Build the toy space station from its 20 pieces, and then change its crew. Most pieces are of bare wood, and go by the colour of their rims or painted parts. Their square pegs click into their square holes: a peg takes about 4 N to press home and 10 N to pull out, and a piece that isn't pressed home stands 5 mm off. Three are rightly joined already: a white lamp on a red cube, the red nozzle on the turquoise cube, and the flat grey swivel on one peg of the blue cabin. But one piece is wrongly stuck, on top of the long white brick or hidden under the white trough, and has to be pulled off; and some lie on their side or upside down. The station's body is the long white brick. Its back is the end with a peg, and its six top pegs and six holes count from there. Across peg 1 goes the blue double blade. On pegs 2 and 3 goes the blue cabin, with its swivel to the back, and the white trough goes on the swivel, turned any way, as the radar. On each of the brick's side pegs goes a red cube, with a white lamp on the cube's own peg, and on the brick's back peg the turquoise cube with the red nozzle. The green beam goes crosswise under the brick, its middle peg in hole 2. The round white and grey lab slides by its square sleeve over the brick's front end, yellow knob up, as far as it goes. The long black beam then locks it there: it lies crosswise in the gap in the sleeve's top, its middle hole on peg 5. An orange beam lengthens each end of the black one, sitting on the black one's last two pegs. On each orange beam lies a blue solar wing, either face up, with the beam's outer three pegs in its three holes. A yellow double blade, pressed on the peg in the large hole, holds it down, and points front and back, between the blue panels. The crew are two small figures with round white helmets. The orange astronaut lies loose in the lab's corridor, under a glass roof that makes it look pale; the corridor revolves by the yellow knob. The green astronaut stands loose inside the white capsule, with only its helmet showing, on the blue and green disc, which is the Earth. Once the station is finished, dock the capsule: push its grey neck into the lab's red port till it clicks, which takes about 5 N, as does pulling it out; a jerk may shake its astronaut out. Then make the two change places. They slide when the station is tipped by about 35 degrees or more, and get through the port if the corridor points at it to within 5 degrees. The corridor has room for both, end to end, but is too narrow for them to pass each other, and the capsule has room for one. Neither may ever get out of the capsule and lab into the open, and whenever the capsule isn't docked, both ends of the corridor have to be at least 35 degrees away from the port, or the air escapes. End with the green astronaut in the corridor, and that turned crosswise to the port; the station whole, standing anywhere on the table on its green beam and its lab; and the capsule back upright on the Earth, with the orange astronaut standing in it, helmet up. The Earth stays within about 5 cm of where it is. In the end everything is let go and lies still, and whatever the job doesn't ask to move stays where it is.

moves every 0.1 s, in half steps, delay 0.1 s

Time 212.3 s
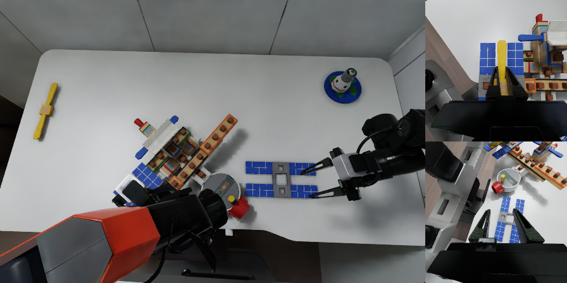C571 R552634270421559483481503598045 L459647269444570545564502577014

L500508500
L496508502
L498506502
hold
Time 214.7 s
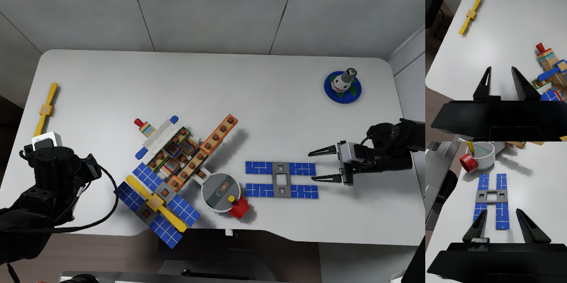C571 R567659286414551503504501600058 L412642294481570569597501526041

L355534545500520500500
L355542545498520498500
L357548548496522496500
L359554548496522496500
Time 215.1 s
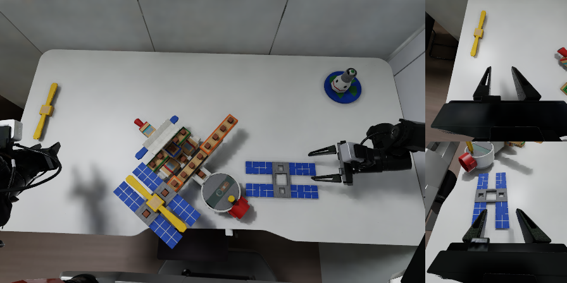C571 R567659286414551503504501600058 L391646303495569572600502506041

L382556539496520496500
L402556531496516496500
L437548521496512496500
L457538517498510496500
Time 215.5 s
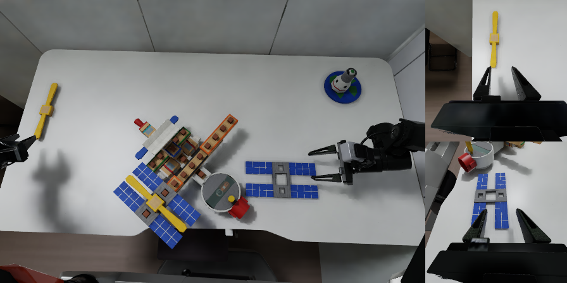C571 R567659287414551504505501600058 L372654310505570571600502492041

L482524507498506496500
L490510503
hold
hold
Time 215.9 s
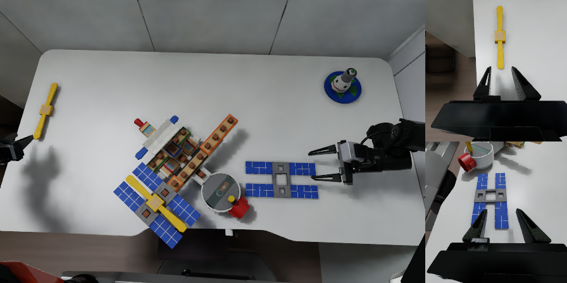C571 R567659287414551504505501600058 L370657311508570571599500489041

hold
R492514501
R482526501
R476536496
R471542492
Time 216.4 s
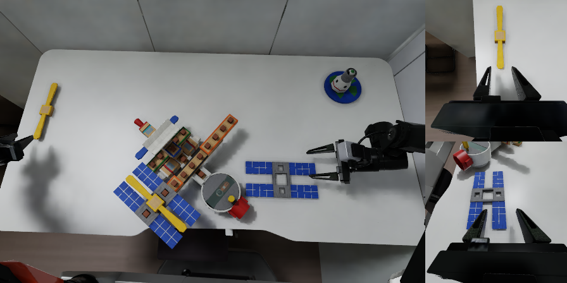C571 R565662288414551505506499600058 L370657311508570570599500489041

R475538494
R477532494
R484522495
R487516493
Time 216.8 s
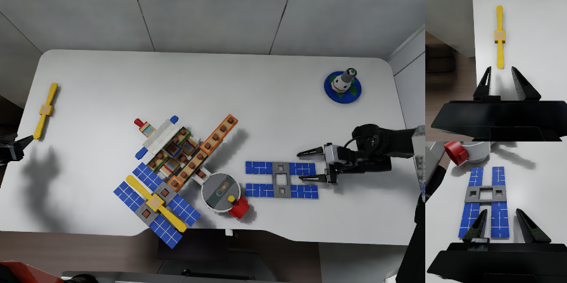C571 R562668288414551505505499600058 L370657311508571570599500489041

R492512495
R494508494
R496504494500500502460
R496502496500500502460
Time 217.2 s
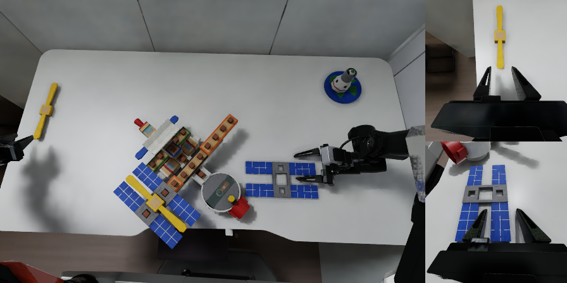C571 R561669288414551505505499600044 L370657311508571570599500489041

R498504494498498500460
R498502496498498500465
R498504496498500500465
R498502498498500500465
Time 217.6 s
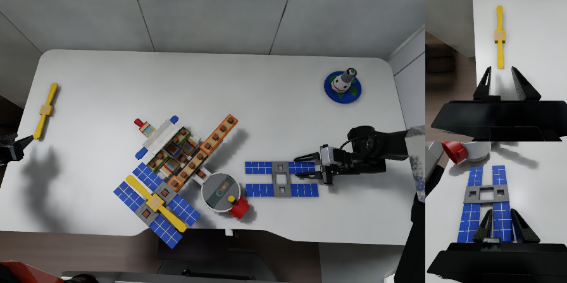C571 R560670288414550505505499600036 L370657311508571570599500489041

R498502496
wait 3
R502480502
R504460502
R499434508504508500490
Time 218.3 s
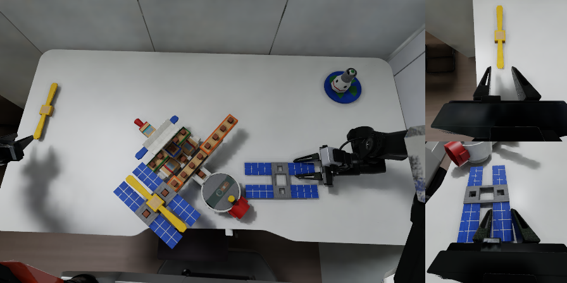C571 R560667287413549503505502600036 L370657311508571570599500489041

R491416515506514500490
R473402520506524500490
R456396527506532500490
R432398533510532499490
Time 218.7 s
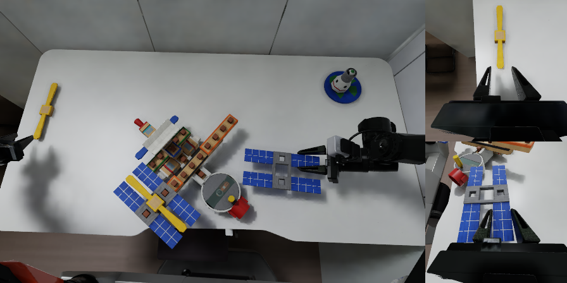C571 R556651292415550519524504597036 L370657311508571570599500489041

R421406538510534499490
R407428543510534499490
R399444545508534499490
R393470548506532500490
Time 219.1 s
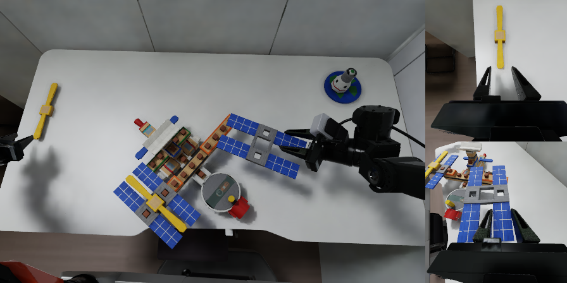C571 R540637302425551543550501586036 L370657311508571570599500489041

R391488548506532500490
R413518538504526502490
R434538529504520502490
R469544516502512500490
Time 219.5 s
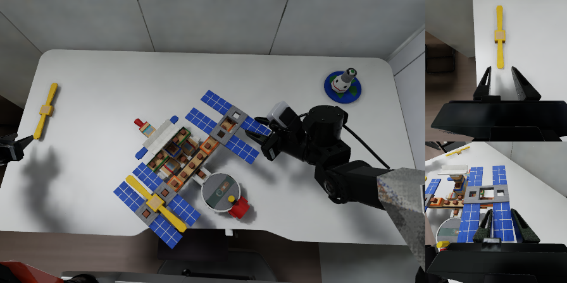C571 R523640310436550558567499574036 L370657311508571570599500489041

R490536505
R500514504
R504502504
R504494504
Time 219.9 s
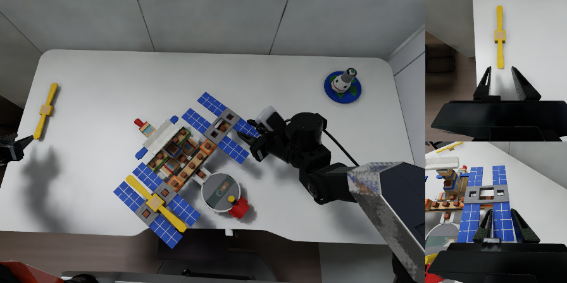C571 R521646311437550559568499574036 L370657311508571570599500489041

R502492504
R502492502
R502492504
R502494502
R502496502
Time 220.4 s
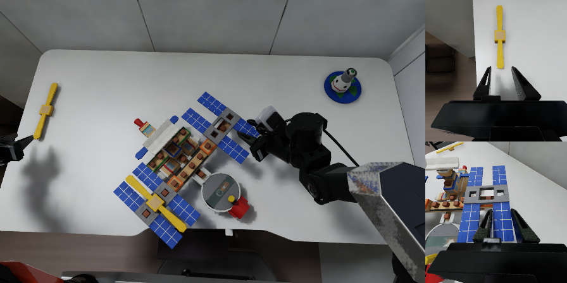C571 R521645311437550559568499573036 L370657311508571570599500489041

hold
hold
hold
R504508500
R506516500
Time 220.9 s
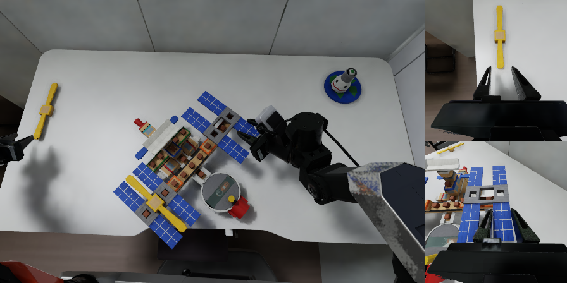C571 R521645311436549560568499573036 L370657311508571570599500489041

R506520498
R504520498
R500514496
R498510496
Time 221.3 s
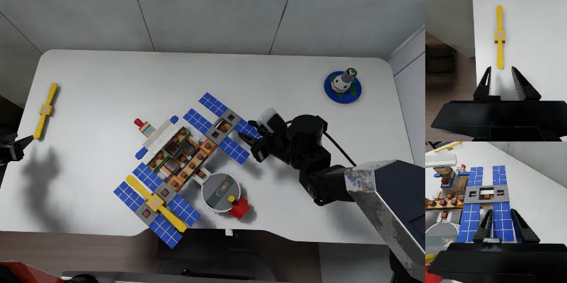C571 R522647311437549560568499573036 L370657311508571570599500489041

R500508496
R504508500
R502512500
R498518500
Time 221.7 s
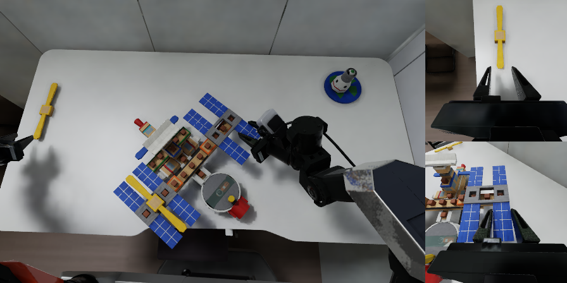C571 R522647311437549560568498573036 L370657311508571570599500489041

R494520500
R496518498
R500516498
R502516498
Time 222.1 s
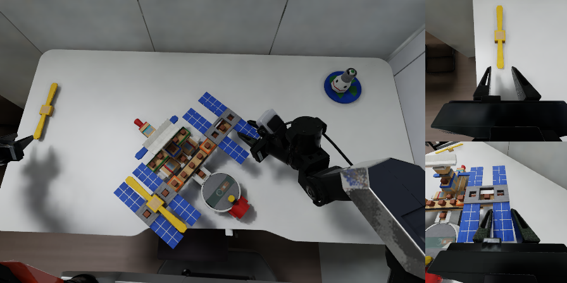C571 R522648311436547561568498573035 L370657311508571570599500489041

R502516498
R502516498
R502516498
R502514498
R502514498
R502512498
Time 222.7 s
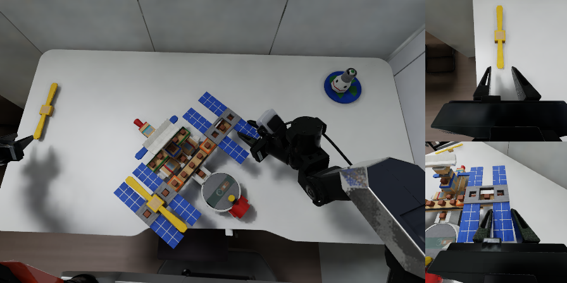C571 R522648311436547561568498573035 L370657311508571570599500489041

R500510498
R500508496
R500508496
R500506496
